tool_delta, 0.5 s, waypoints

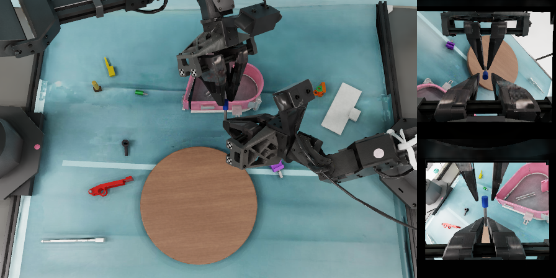R 66 651 217, -69 51 52, 73 44 52, 5. L 58 619 254, 22 59 -78, -72 -43 -54, 21. Camera 815, 4 96 27, 100 -4 0

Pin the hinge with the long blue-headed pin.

R500500500500500500515 L499500501500500500479
